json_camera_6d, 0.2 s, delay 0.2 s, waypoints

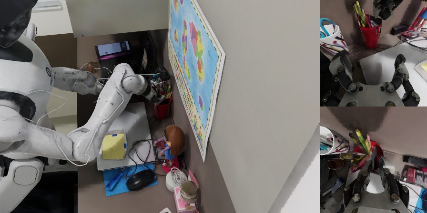R 2 -35 1363, 57 31 76, 44 67 -60, 18. L -131 -42 1431, 95 30 -4, -25 71 -66, 108. Camera 1118, 1 -68 -73
{"right": {"position": [0.002, -0.035, 1.363], "rotation": [0.694, -0.678, -0.242, 0.441, 0.666, -0.602], "gripper": 0.018}, "left": {"position": [-0.131, -0.042, 1.431], "rotation": [0.170, -0.638, -0.751, -0.247, 0.710, -0.660], "gripper": 0.108}}

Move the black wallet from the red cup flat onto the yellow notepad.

{"right": {"position": [0.004, -0.030, 1.364], "rotation": [0.685, -0.685, -0.249, 0.439, 0.661, -0.609], "gripper": 0.017}, "left": {"position": [-0.130, -0.041, 1.431], "rotation": [0.170, -0.638, -0.751, -0.248, 0.710, -0.659], "gripper": 0.108}}
